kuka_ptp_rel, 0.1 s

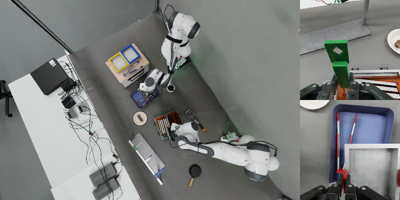R joints 18 -5 8 -142 1 137 14, 409 -318 160, -1 -2 -100, 23 -97 2, 7. L joints -26 15 -17 -125 72 153 -95, 492 106 158, 60 -6 -80, -14 -99 -3, 20. Camera 563 -58 1479, -8 -15 -99, -86 50 0

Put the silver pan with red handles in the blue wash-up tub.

R: PTP_REL {A1 0.09, A2 0.98, A3 -0.13, A4 -0.32, A5 -0.47, A6 1.31, A7 1.03}
R: GRIP(0.0)
L: GRIP(0.0)
